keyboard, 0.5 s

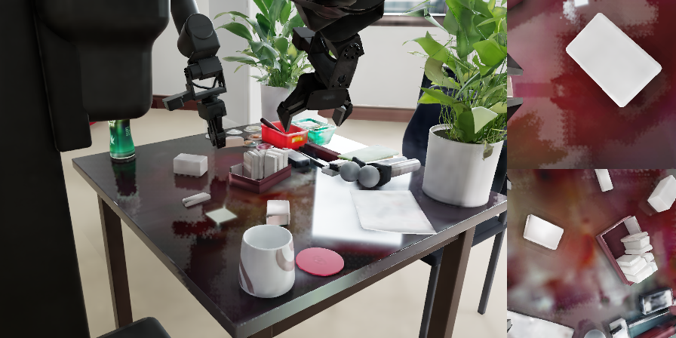R 113 263 864, -14 90 40, 94 0 34, 107. L -100 409 1228, 17 99 1, -48 7 87, 22. Camera 475, 0 37 93, 100 0 0

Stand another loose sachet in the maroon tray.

R> d1 L> d17 r74 s42 k27 q23 j3 x5
